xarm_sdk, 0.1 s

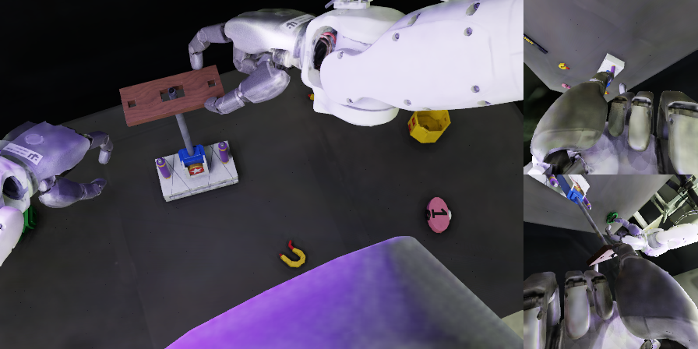R 523 -33 272, 8 71 -70, -99 10 0, 46, tips -33 -68 203, -31 -125 201, -14 -76 99, 6 -79 90, 22 -88 79. L 525 149 145, 7 -21 -98, 91 -40 15, 23, tips -43 80 195, -40 110 194, -18 73 100, 1 74 93, 22 80 85. Camera 187 29 789, 35 -14 -93, -37 -93 0
right.set_servo_cartesian([522.5, -33.3, 272.2, -179.9, 45.7, -95.9])
right.set_gripper_position(418)
right.move_thumb(-33.3, -68.5, 202.8)
right.move_index(-30.7, -125.0, 201.1)
right.move_middle(-13.6, -76.4, 99.5)
right.move_ring(5.9, -79.0, 90.2)
right.move_little(22.2, -87.8, 79.2)
left.set_servo_cartesian([525.3, 149.5, 145.0, 171.5, 9.4, 65.0])
left.set_gripper_position(205)
left.move_thumb(-43.4, 80.0, 195.2)
left.move_index(-40.0, 110.0, 194.4)
left.move_middle(-18.3, 73.3, 99.9)
left.move_ring(1.0, 74.2, 93.0)
left.move_little(21.6, 80.3, 85.3)

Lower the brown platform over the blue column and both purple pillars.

right.set_servo_cartesian([522.7, -33.2, 266.8, -179.8, 45.7, -95.8])
right.set_gripper_position(0)
right.move_thumb(-33.5, -68.0, 202.9)
right.move_index(-30.5, -124.5, 201.0)
left.set_gripper_position(223)
left.move_thumb(-43.4, 80.2, 195.1)
left.move_index(-39.9, 109.7, 194.2)
left.move_ring(1.1, 74.1, 93.1)
